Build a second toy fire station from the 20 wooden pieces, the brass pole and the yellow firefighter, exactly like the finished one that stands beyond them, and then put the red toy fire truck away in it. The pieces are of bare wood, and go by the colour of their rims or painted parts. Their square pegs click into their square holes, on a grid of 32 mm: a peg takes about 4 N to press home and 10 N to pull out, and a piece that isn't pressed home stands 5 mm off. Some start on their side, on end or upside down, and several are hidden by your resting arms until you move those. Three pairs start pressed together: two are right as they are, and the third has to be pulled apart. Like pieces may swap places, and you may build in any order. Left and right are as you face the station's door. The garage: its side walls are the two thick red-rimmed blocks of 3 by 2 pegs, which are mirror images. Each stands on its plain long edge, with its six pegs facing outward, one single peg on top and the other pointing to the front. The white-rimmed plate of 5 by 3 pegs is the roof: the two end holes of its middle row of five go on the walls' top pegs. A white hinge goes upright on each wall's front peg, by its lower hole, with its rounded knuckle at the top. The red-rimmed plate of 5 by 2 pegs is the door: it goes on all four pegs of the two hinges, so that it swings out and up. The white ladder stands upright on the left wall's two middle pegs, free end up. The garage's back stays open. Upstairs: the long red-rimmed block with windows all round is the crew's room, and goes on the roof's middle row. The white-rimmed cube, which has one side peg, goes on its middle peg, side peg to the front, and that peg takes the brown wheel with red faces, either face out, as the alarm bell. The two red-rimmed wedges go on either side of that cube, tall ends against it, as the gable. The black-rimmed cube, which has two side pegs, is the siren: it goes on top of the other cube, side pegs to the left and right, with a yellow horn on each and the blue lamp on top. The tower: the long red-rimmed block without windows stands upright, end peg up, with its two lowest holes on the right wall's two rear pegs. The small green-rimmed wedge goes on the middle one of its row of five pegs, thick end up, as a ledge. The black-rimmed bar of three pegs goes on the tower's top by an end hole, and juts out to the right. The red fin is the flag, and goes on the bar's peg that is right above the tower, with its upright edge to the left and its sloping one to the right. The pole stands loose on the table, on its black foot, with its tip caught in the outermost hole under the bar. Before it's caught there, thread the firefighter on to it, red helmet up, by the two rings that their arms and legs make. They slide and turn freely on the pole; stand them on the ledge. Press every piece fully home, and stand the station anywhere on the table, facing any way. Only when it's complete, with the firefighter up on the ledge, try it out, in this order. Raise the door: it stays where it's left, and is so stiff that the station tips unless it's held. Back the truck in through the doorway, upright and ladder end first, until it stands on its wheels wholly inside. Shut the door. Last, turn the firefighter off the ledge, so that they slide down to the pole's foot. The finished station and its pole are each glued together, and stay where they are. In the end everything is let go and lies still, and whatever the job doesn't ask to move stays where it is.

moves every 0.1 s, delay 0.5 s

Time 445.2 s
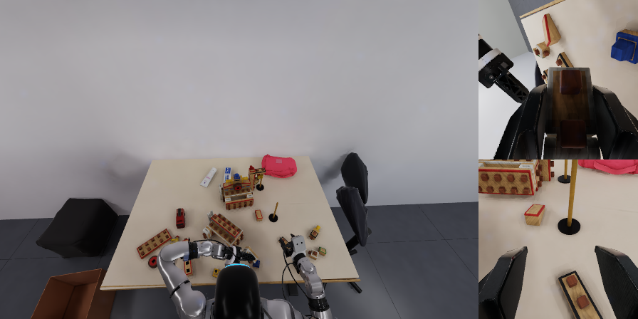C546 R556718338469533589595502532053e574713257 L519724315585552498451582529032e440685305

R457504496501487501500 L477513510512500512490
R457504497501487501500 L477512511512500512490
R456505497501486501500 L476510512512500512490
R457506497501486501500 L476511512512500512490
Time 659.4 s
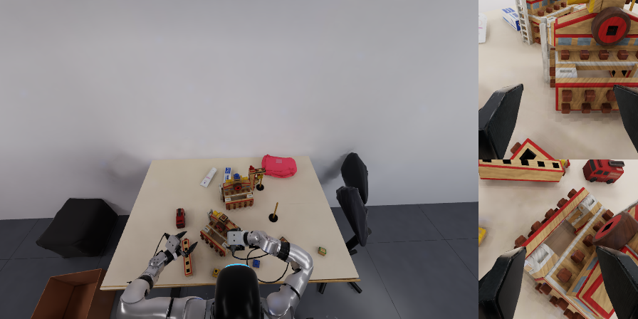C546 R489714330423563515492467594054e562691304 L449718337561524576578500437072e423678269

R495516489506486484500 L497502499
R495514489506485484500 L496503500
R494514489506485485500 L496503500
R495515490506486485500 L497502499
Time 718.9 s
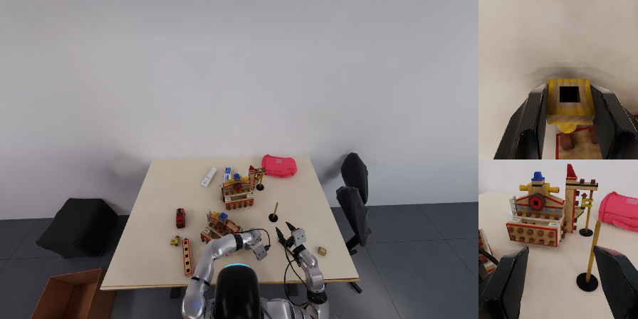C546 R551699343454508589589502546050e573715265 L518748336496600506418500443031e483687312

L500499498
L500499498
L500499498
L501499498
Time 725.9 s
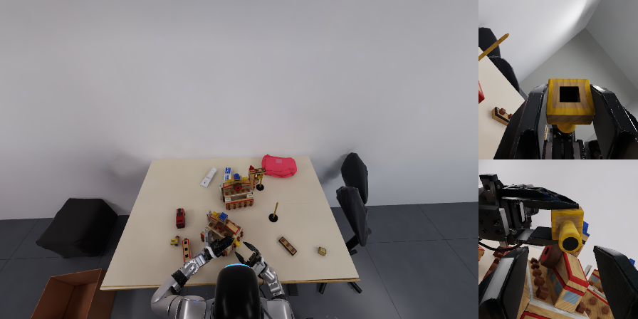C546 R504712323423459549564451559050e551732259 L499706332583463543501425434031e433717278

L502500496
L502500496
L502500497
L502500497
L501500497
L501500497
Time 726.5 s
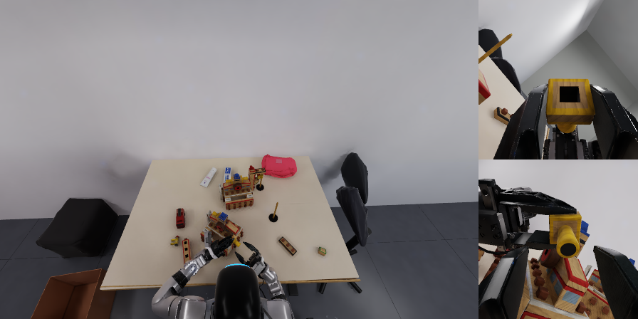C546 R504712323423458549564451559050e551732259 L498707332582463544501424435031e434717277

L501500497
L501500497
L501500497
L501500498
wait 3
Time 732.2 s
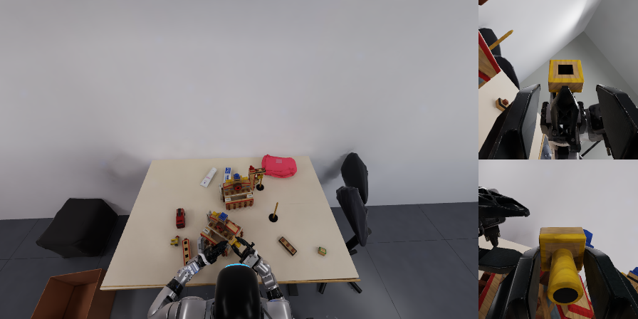C546 R497708329423461550563450559031e547733265 L491710327582462543499424435045e432718269

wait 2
R500500504494499499490 L492505498501499506500
R500500507488498499490 L484509496502497511500
R501500513482497499490 L481510498503495516508
R503500517479496499490 L484506501504495518508
R505501521477496499490 L487504505504494520509
R506501522476496499490 L489503507504494520506
R506501522476496499490 L490503509504494519508e494488498
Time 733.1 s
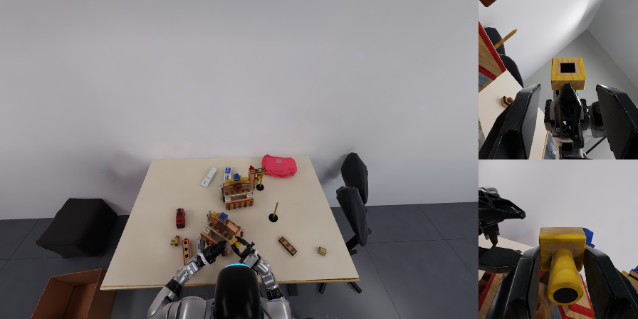C546 R497708329422463550563452561031e548733265 L489712327583466545504424435045e431717268

R506502521475497499490 L490503510504494520506e495489500
R503505521475497498490 L491503510504494521508
R501507522475497498490 L491503510504494521505
R493510522481498499490 L491503510504494520500
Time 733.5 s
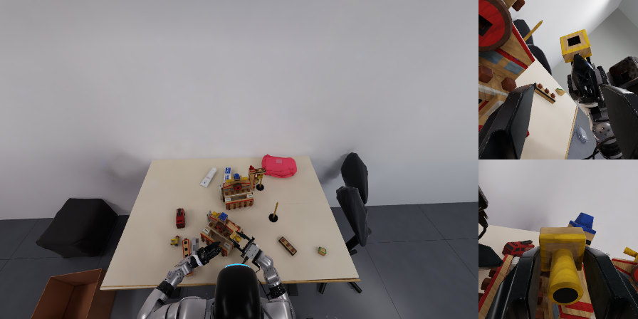C546 R498707334419474553559464572031e550732269 L484715327586482549523428434054e427711265

R487512521486500499490 L490503510504494521500
R490510514492501499490 L490502510504494521500
R496506507496501499490 L490502511504494521500
R501503503 L490502511504494520500
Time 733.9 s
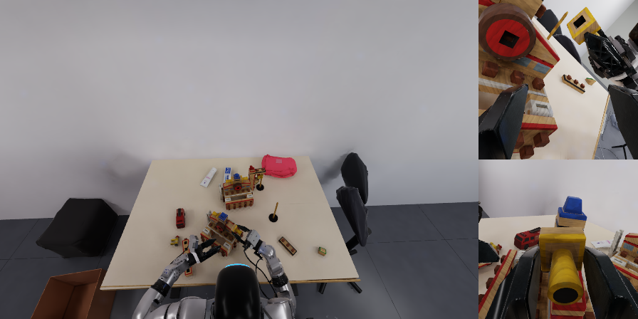C546 R498706342416493553554487583031e552729280 L480717330583503555546440434065e425706265

R501500503 L490503511503494521500
R502499502 L491504512503494521500
R502499502 L492506513503494521500
R502498502 L494510512502494519500
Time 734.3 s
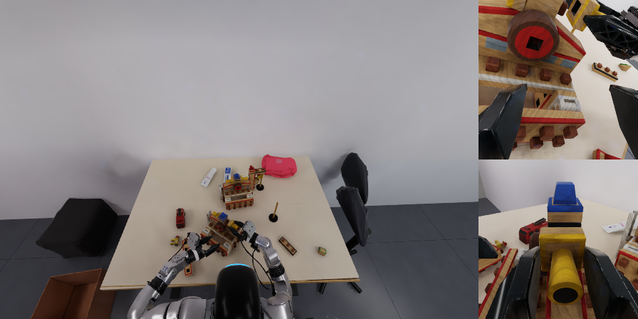C546 R494709348415502552552500585031e549726288 L477718333576522561564457437066e423700267

R502498502 L494511512502494517500
R502498502 L495511509501495514500
R502498502 L497509507500497510500
R502498502 L499507507500498507500
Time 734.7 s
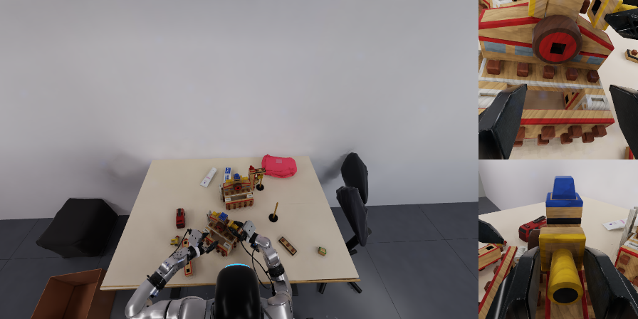C546 R494710348415502552552501585031e549726288 L474719337564537567576477440066e422696270

R502498502 L500507507500498506500
R502498502 L499506509501497506500
L499505508501497505500
L498504505500498503500
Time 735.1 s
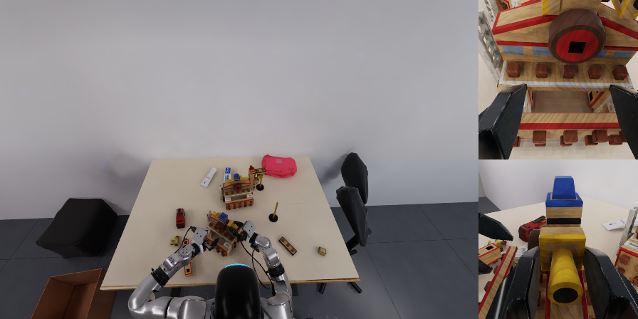C546 R494710348415502552552501585031e549726288 L473722341553546572582493444066e423696274

L497502503
L497500503
L498499503
L498498503
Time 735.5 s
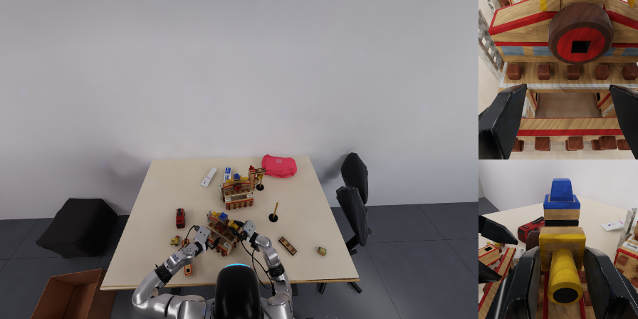C546 R494710348415502553553501585031e549726288 L474723343549549572583498445066e424698277

L498498503
L498498503
L498498503
L498498503
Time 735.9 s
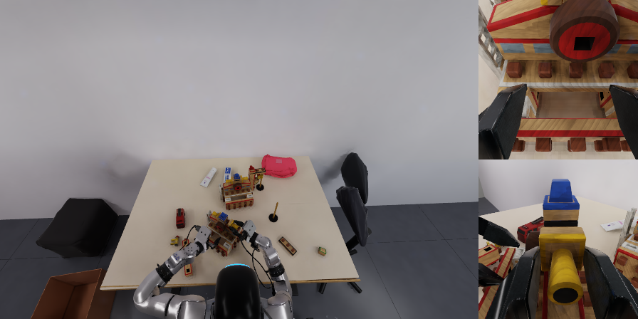C546 R494709349415502553553500585031e549726288 L474725343547550572584499446066e424698278

L498498502
L499499501
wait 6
R498502501 L503503507
R498503502 L506506511
R497503502 L507509511
R496501500 L504511508
R496501500 L504510507
R497500500 L504508506
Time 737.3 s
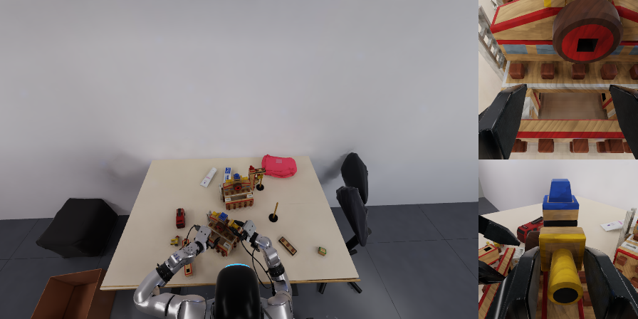C546 R494710349415502553553500585031e549726288 L474724344547550573584500446066e425699279

R497500500 L504507506
R498500499 L503505503
R498500499 L503505503
R498500499 L504505503
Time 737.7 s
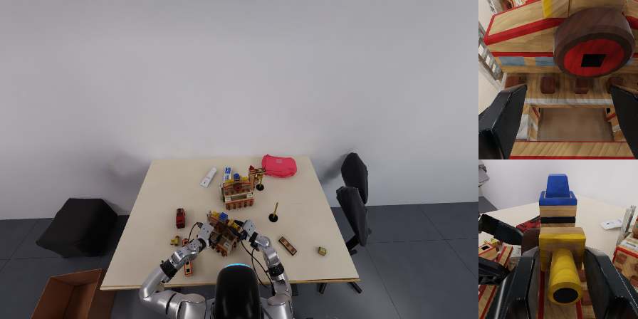C546 R494711349415503553553500585031e549726288 L476726348547549573584500446066e427702282

R498500500 L505504504
R498500500 L503503502
L502502501
L502501500
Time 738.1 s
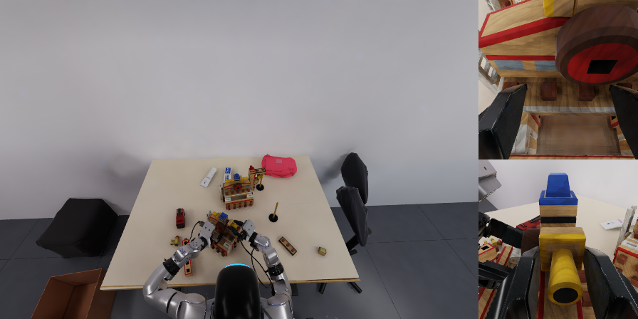C546 R494711350415503553553500585031e549726288 L477728350546550574585500447066e428703284

R498499499 L502501499
hold
L502501499
L502501499
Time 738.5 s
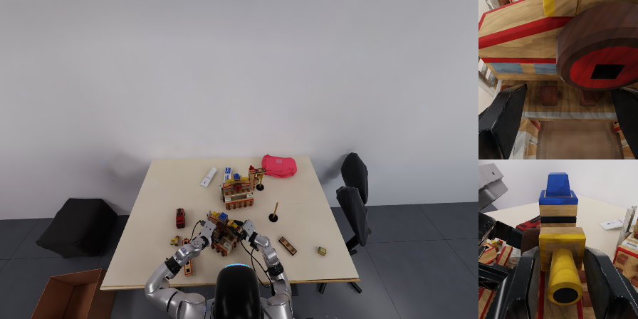C546 R494711350415503553553500585031e548726288 L478729351546550574585500447066e429704286

L502501499
L502501499
L502500499
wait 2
R499500501
R498500501501500501490 L502500499
R497501502 L502500499
R498501502 L502500499
R498502502 L502500499
R497502502 L502500498
R497500502 L502500498
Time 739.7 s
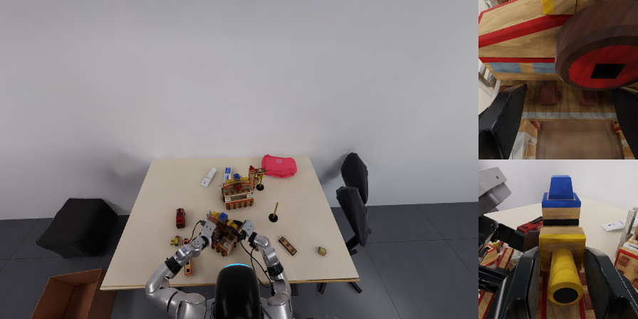C546 R493710349415502553553500585031e548726288 L478729351546550573585500447066e429704286

R499500501
hold
hold
L501500499500501500460
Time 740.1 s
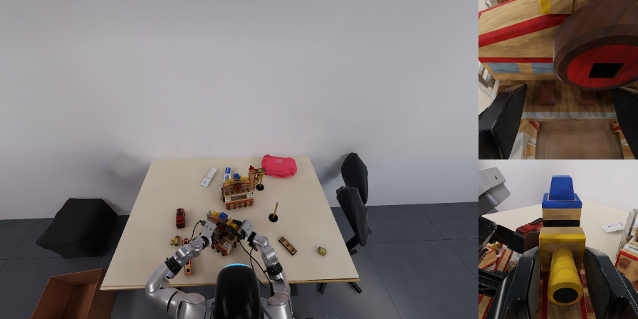C546 R492711350415501553553500585031e548727288 L478729351546550573585500447066e429705286

L501500499500501500460
L499501501500500500460
L500501500500500500460
L500501500500500500460
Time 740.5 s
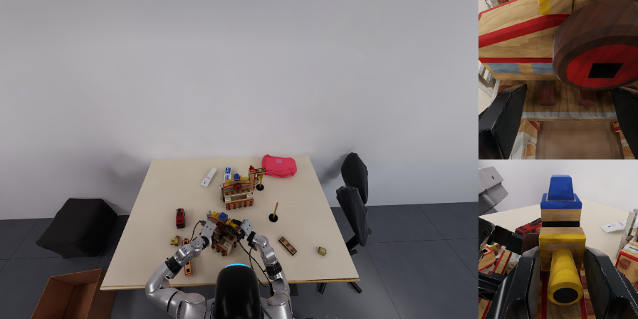C546 R492711350415501553553500585031e547726289 L478729351546550574585501447066e429705286

L500501500500500500460
R496499501 L504508494496502499490
R493498501500499501490 L507516488492504499490
R491498502 L510523482489505499490
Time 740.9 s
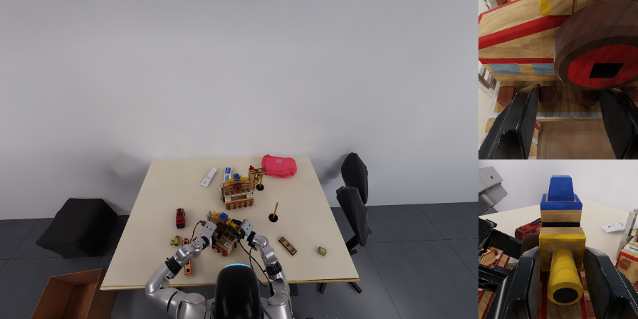C546 R492711351415501553553500585031e547726289 L478729351546550574584501446046e429705286

R489498501501498501490 L513530477486507499490
R491498500 L512529478486507499490
R493498499 L511527478487506499490
R494497499 L511527478487507500490
R495497499 L508521482490505500490
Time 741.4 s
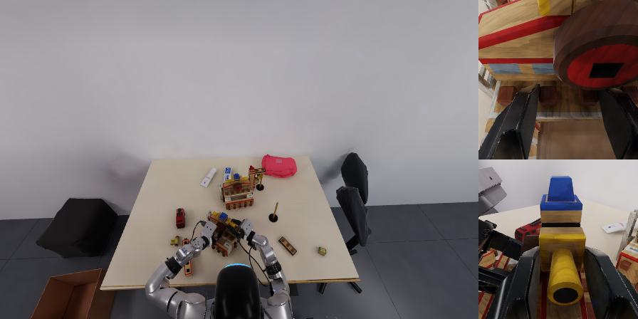C546 R491711351415501553553500585031e547726289 L478729351546550574584501447046e429705286

R497498499 L506515486492504500490
R497498500500499500490 L504512489494503500490
R498498500 L504510491495503500490
R498499500 L503508493496502500490
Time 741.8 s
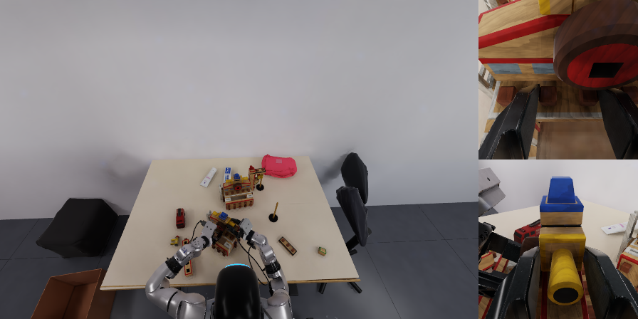C546 R491711352415501553553500585031e546726290 L478729352546549574585501447046e429705286

R498499499 L503508493496503500490
R498500499500500500490 L503506494497502500490
R499500499 L502504496498502500490
R499500499 L501502498499501500490
R500500499 L500500499500501501490
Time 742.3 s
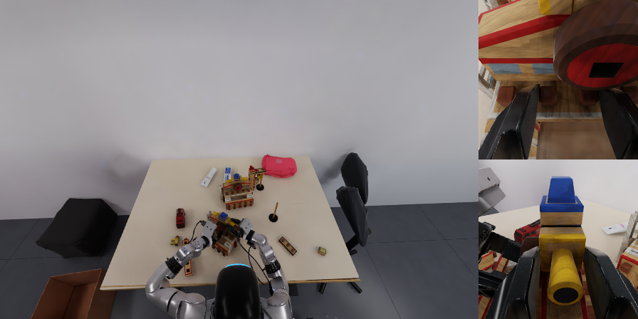C546 R491711352415501553553500585031e546726290 L478729352546549574585501447046e429705286

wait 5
R501500500 L500500499
R503500500500501500490 L500500500500500500490
R504501501
R505501501
R505501501
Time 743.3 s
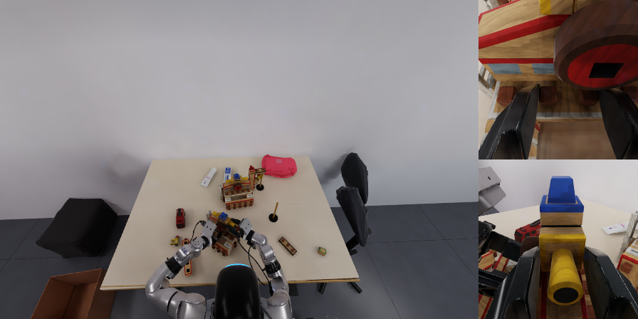C546 R490711352415501552552500585031e546726290 L478729352546549574585501447046e429705286

R504501501
R504501502
R504501502
R503501502
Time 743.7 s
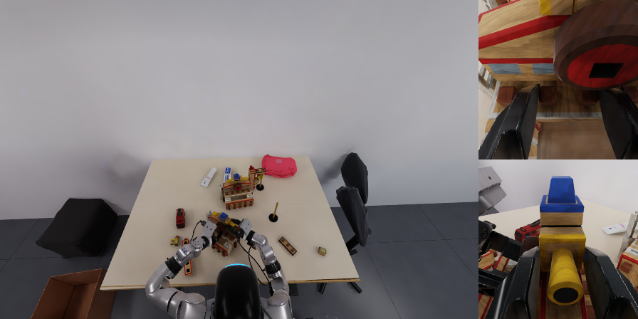C546 R491711351415501552552499585031e546726290 L478729351546550574584501446046e429705286

R503501502
R504501502
R504501502
R503501502
R503501502
R503501502
R503501502
R503501502
R503501502499501499522 L500500501500500500522
R503501502500501499522 L500500501500500500522
R502501501500501499518 L500499500500500500519
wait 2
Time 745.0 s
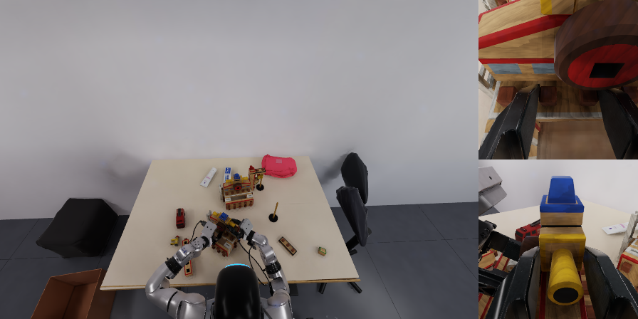C546 R491711351415501552552499585031e547726289 L478729351546550573584501446046e429705286

hold
hold
R504501496 L498497497
R510501492 L495495494
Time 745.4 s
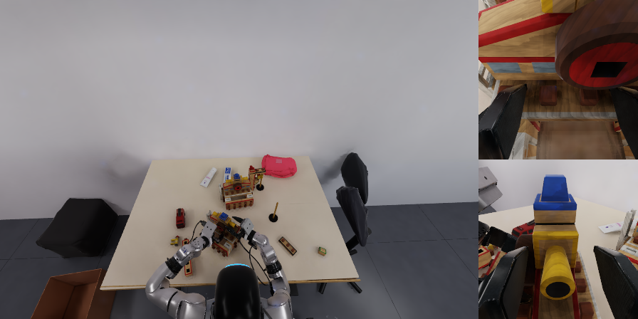C546 R492711352416501554554499584051e547726289 L478729351546550573584501446066e429705286

R516500489 L493493491
R517497487 L494491490
R513496489 L496492492
R511497491 L496493494
R510497493 L497494495
R510499494 L496495495
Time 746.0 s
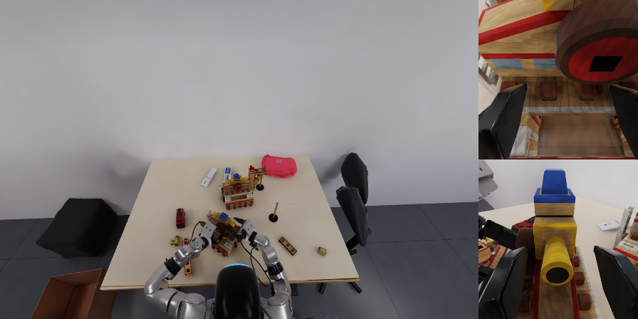C546 R494712351416502554554498584051e549726288 L477729350546550573584501446066e428704285

R508499494 L497496495
R507499494 L497496496
R507499495 L497496496
R508499495 L497496496
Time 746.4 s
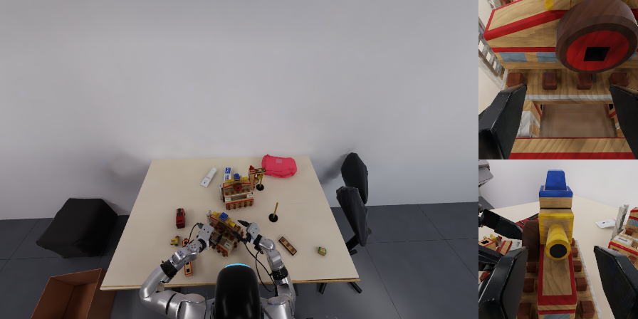C546 R499711347416502554554498584051e552727284 L476726347546550573584501446066e426702282

R506500496 L497498497
R504499498 L499498499
hold
hold
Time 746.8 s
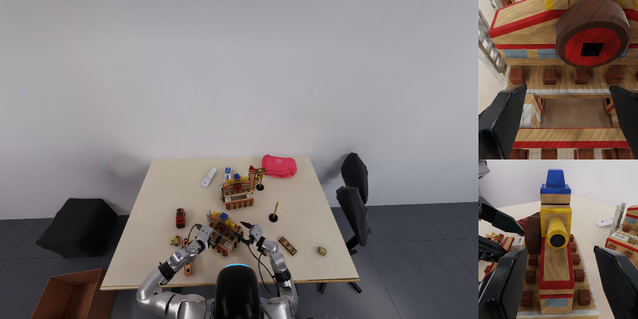C546 R502711345416501554554498584051e554727282 L475725345546550573584501446066e425700280

hold
hold
hold
hold
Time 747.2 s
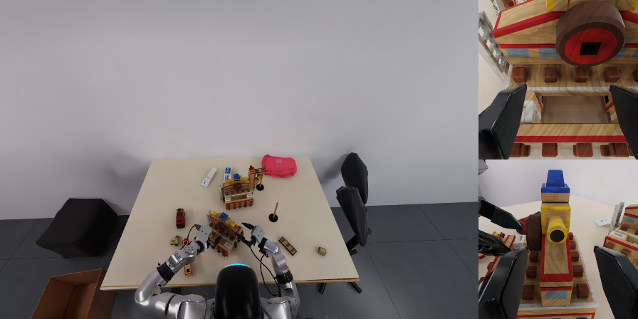C546 R504711344416501554554498584051e555727281 L474724344546549574584501446066e425699279

hold
L489497491498494500500
L479494482496488500500
L473496480495483500495
L474498485496481499495
